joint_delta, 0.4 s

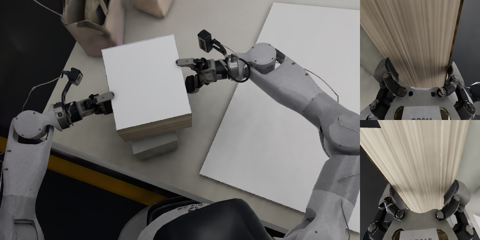R joints -3 -55 -22 -65 95 -6 57, 518 -16 230, 5 99 -15, -20 -14 -97, 126. L joints 63 -43 -59 -79 -46 -11 -65, 475 171 233, 24 -97 -8, -15 -12 98, 126. Camera 129 33 1247, 24 -3 -97, -14 -99 0

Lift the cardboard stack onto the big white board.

R514508514460511499504500 L498497491460487507510500
